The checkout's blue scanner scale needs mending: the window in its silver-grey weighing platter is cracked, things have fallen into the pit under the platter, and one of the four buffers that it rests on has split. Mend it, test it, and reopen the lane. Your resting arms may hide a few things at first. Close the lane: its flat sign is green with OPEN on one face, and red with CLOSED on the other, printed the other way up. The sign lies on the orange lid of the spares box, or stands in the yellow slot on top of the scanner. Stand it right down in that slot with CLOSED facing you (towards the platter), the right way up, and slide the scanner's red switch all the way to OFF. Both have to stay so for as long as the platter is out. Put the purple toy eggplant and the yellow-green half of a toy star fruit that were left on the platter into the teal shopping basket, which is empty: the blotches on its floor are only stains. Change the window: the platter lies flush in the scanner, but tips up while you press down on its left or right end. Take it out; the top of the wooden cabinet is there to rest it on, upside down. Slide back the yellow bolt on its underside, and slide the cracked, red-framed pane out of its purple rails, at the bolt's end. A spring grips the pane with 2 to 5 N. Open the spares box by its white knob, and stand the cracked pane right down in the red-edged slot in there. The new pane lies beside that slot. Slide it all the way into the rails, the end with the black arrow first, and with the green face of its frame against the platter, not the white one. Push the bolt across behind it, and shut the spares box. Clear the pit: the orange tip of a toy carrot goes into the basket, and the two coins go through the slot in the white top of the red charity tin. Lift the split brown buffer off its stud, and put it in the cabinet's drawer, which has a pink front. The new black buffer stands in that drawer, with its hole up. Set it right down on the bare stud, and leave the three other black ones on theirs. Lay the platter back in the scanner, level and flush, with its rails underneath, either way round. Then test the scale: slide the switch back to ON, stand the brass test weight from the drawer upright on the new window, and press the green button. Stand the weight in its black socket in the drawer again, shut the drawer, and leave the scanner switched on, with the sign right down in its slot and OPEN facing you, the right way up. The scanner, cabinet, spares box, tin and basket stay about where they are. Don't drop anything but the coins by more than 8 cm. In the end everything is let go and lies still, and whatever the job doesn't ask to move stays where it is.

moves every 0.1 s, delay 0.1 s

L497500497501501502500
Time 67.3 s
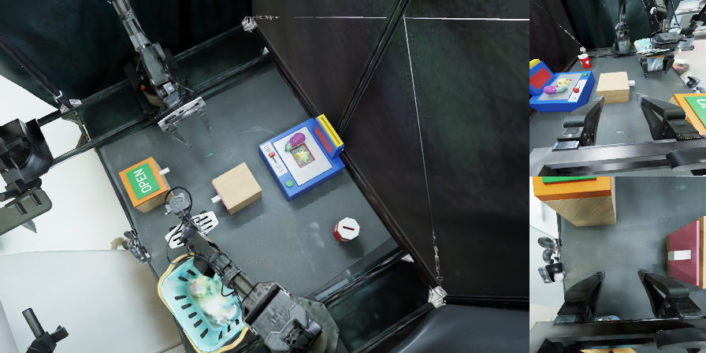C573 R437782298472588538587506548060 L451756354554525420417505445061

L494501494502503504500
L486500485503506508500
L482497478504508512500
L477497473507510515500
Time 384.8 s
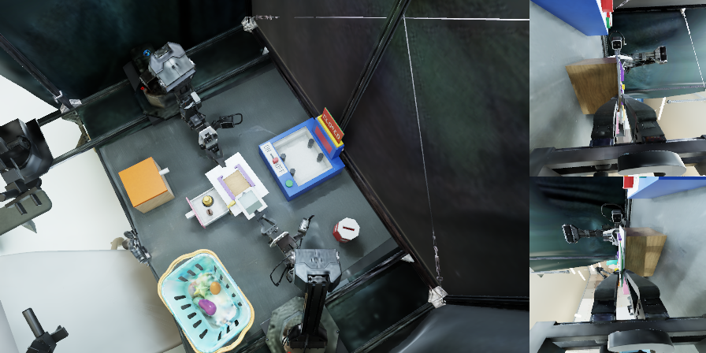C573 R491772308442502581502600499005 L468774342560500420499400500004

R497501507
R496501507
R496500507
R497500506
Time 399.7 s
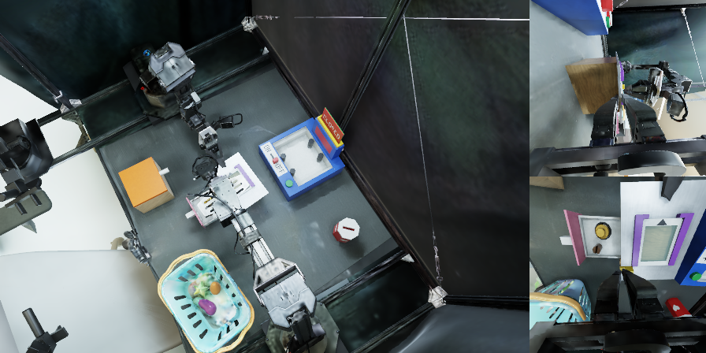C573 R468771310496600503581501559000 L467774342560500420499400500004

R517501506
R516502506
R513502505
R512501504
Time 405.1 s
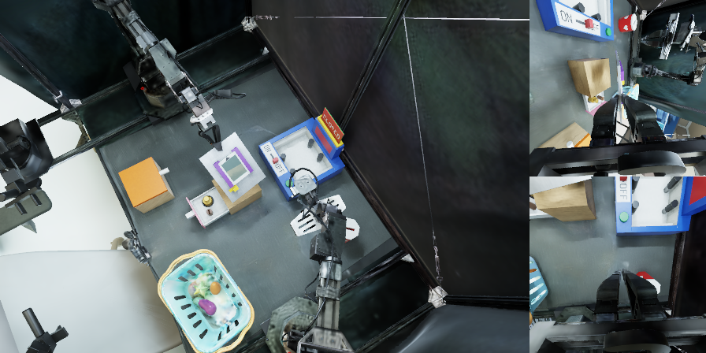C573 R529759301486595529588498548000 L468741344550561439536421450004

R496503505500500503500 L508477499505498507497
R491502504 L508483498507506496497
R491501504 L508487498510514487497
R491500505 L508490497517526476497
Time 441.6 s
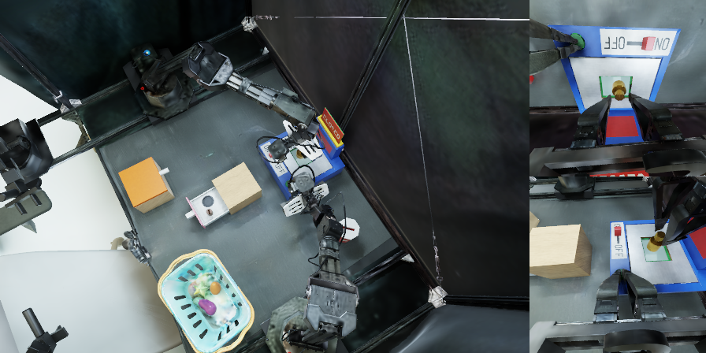C573 R516778331460557572588501548000 L529775359499600500446500584033

R499482498
R498478500
R499477502503499499500
R500481504503499499500 L500499500500500500494
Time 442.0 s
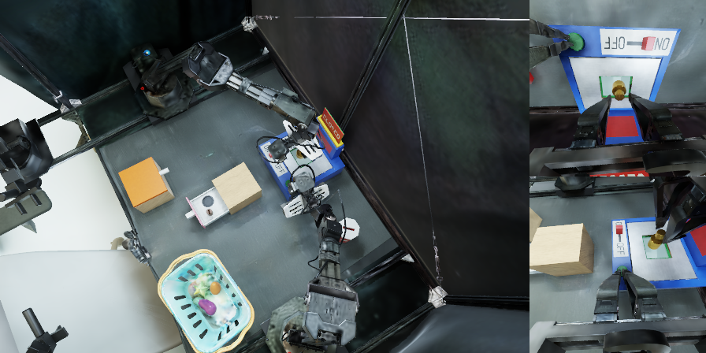C573 R516776329460560570588503548000 L529775359499600500446500584033

R499483505504500499500 L500499501500500500494
R500485506504500500500 L500499501500500500488
R500486506504500500500 L500499500500500500488
R499487505503500500500 L500500500500500500488
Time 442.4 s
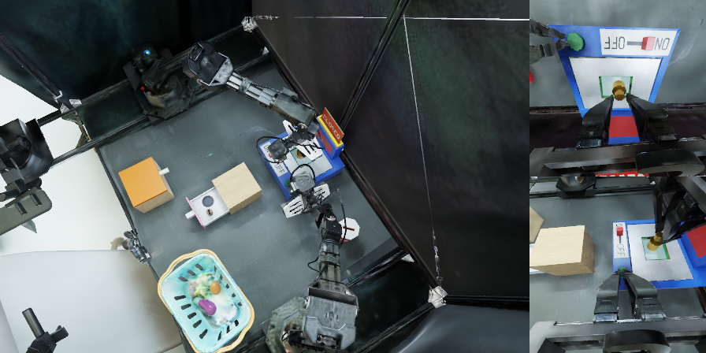C573 R516775329460559570588502548000 L529775359499600500446500584019

R500487506503500500500 L500499500500500500490
R500489505 L500500500500500500490
R500494503 L500499500500500500494
R500496502 L500500500500500500494
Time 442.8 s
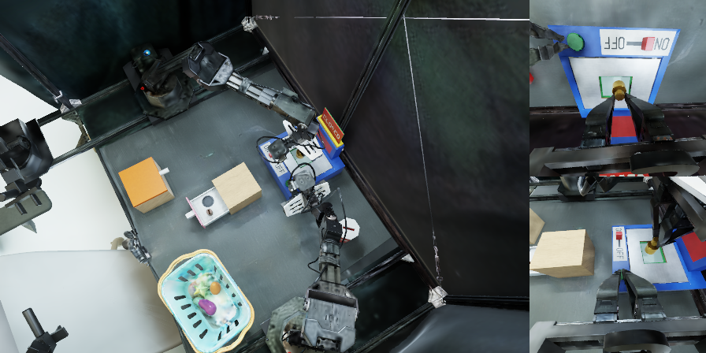C573 R516772330460558571587501548000 L529775359499600500446500584018

L500499500500500500494
L500500500500500500504
hold
hold
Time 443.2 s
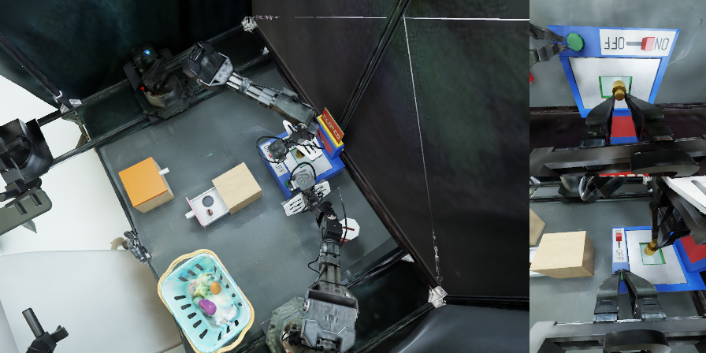C573 R516771330460558571587501549000 L529775359499600500446500584018

R507497502502500501500
R513494503505500502500
R526488507508501504500
R535486508510501506500
R538487509510501507500
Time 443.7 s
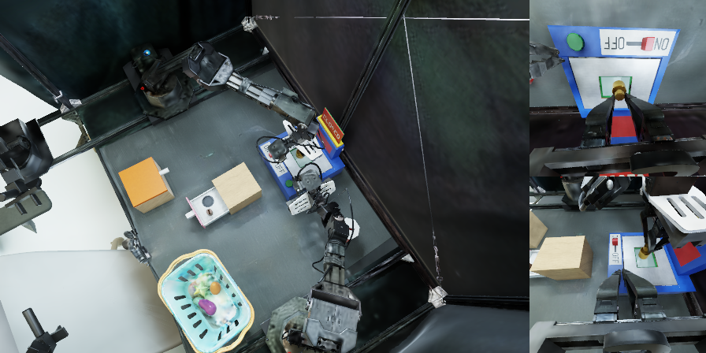C573 R522766332457549576587499549000 L529775359499600500446500584018

R538488509511501508500 L500497500
R537487510511501508500 L500494500
R537486511511501508500 L500492500
R527491508508501505500 L499494500
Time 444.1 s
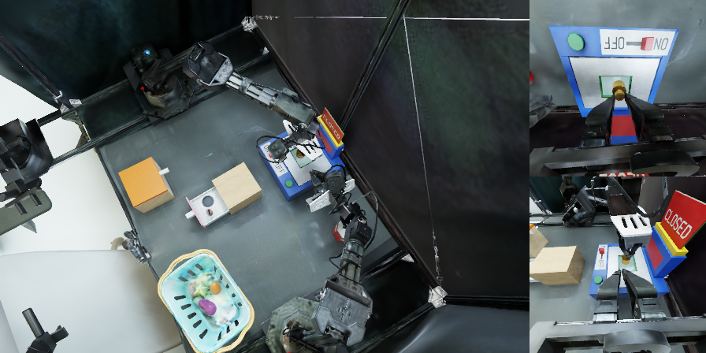C573 R535760335454534582587500549000 L529774359499600500446500584018

R526491509508500505530 L493490497
R529490511509500506530 L488484493
R536487513511500508522 L483478490
R528492509508501506505 L484481491
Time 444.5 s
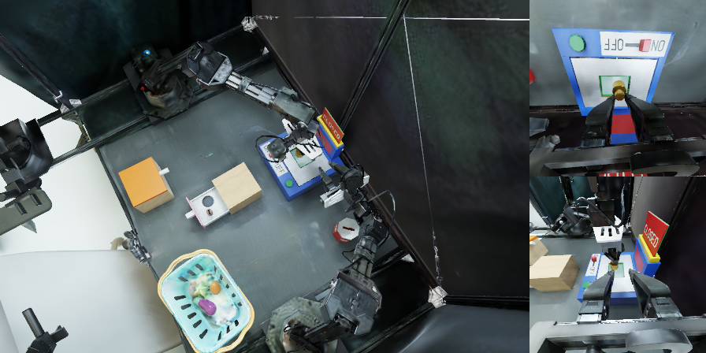C573 R545755339452521585587500550029 L527772358499600500445499583018

R524492511508501505500 L477482487
R522491516509500506500 L469481485
R526488519511500507500 L462480481
R521492513508501505500 L472484484
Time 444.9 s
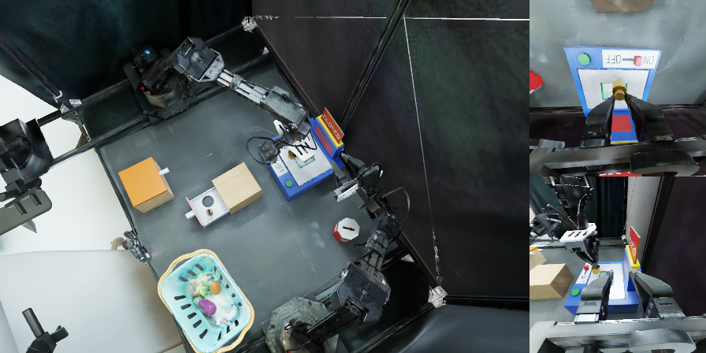C573 R552750344450508586587500550029 L519767354498600500445499583018

R515497510505501503500 L471486484
R508498509504501503500 L468486486
R508499511504501503500 L463483483
R506500508502501502500 L470486485
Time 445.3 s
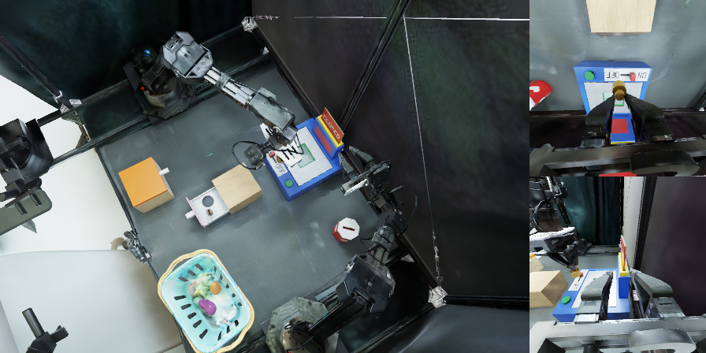C573 R556748347451502587587500549029 L509763349499600500445499583018

R503502504 L469488484
R501503502 L467488486
R501504501 L462486482
R501504501 L470489485
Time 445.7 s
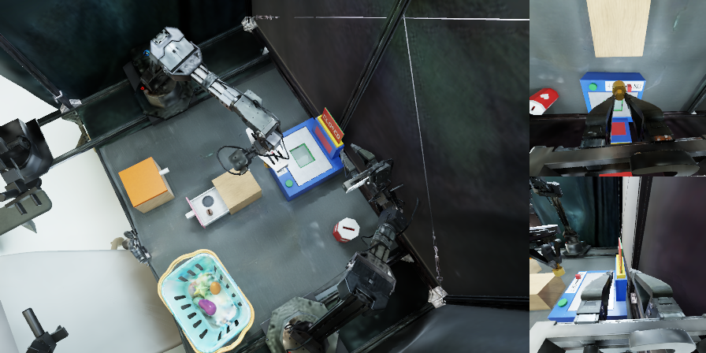C573 R557748348451501587587499549029 L499759343499600500445500583018

R500504501 L469492486
R500503501 L467491486
R500503500 L461489484
L468492486
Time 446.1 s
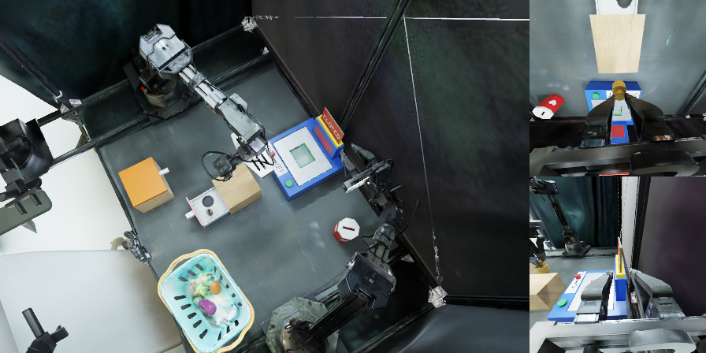C573 R557748348451501587587500549029 L489756338499600499445500583018

L468494486
L467495486
L461495484
L468497487
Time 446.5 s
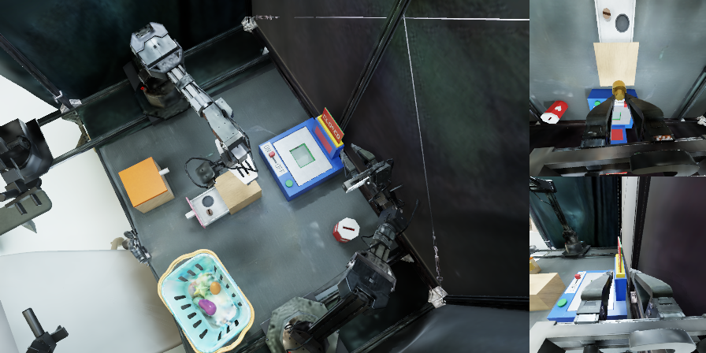C573 R557748348451501587587500549029 L479754333499600499445500583018

L468499487
L466501486
L461503484
L469502487
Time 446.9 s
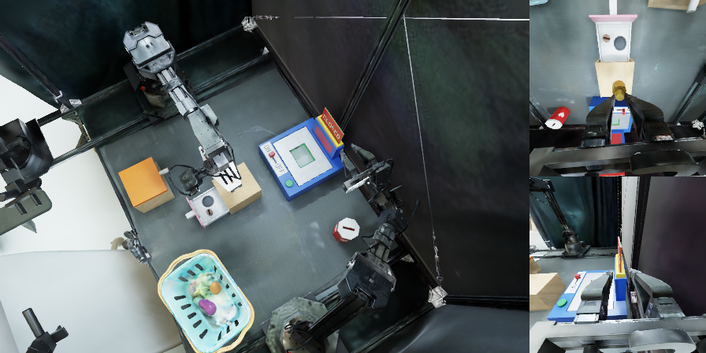C573 R557748348451501587587500549029 L468754327499600499445500583018

L471510488
L471517489
L469521488
L471529489
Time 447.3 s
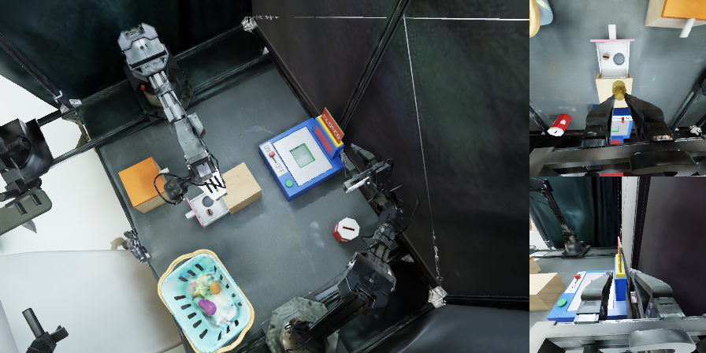C573 R557748348451501587587500549029 L460757324499600499445500583018

L478536493
L487535497
L492534500
L494531501
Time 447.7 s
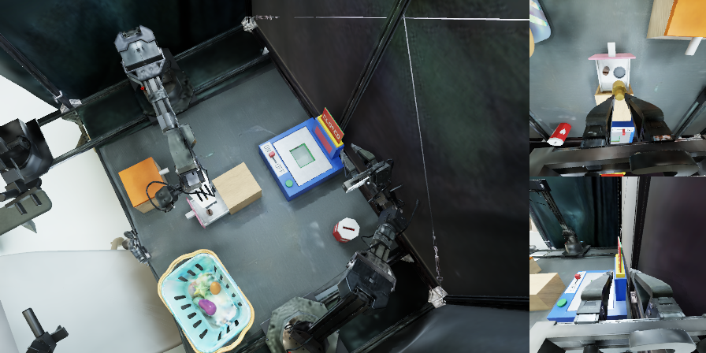C573 R557748348451501587587500549029 L454766320499600498446502584018

L494529502
L495525502
L495521502
L495519503
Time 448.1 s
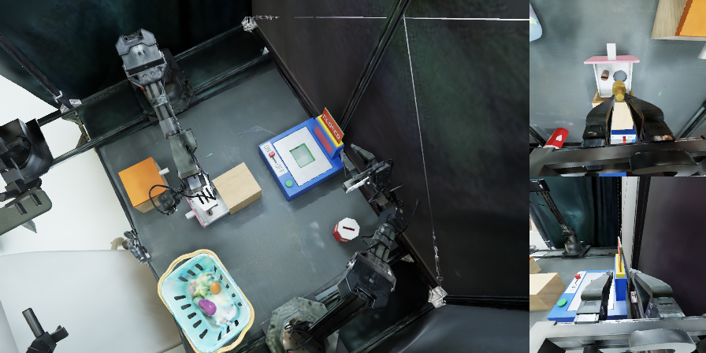C573 R557749348451501587587500549029 L454773320499600497445502584018

L495518503
L495517503
L495516503
L495515503
